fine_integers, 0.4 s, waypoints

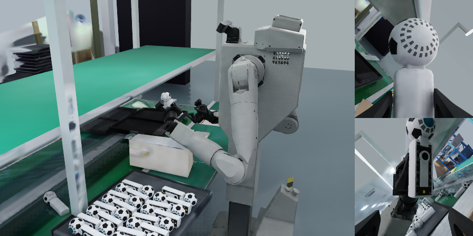R 332 -46 273, 49 79 37, 70 -10 -71, 72. L 420 52 329, 39 -89 26, -69 -10 71, 44. Camera -271 1679 903, 35 -87 -34, -93 -37 0
33233,-4646,27311,-12617,-898,-10957,7183,42015,5222,32930,13589,-2242,9763,4384

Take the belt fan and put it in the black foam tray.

32764,-4033,27840,-12099,-936,-10641,7135,40516,3372,34026,12981,-2096,9654,0
